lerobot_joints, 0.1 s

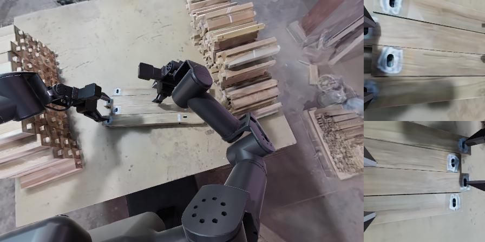R joints -27 -40 29 -108 8 49 74, 462 -173 76, 13 53 -84, 97 -23 0, 61. L joints 78 151 51 -90 57 15 -37, 454 45 56, -9 -44 -89, -98 20 0, 85. Camera 149 -201 725, 24 -8 -97, -27 -96 1
{"right_j1.pos": -27.1, "right_j2.pos": -40.1, "right_j3.pos": 28.8, "right_j4.pos": -108.1, "right_j5.pos": 8.4, "right_j6.pos": 48.8, "right_j7.pos": 74.1, "right_grip.pos": 57, "left_j1.pos": 78.3, "left_j2.pos": 151.3, "left_j3.pos": 50.9, "left_j4.pos": -89.6, "left_j5.pos": 57.0, "left_j6.pos": 14.9, "left_j7.pos": -37.3, "left_grip.pos": 80}

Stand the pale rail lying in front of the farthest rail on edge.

{"right_j1.pos": -27.0, "right_j2.pos": -39.9, "right_j3.pos": 28.8, "right_j4.pos": -107.9, "right_j5.pos": 8.5, "right_j6.pos": 48.5, "right_j7.pos": 73.8, "right_grip.pos": 56, "left_j1.pos": 77.6, "left_j2.pos": 151.0, "left_j3.pos": 51.6, "left_j4.pos": -89.3, "left_j5.pos": 57.3, "left_j6.pos": 14.5, "left_j7.pos": -38.7, "left_grip.pos": 79}
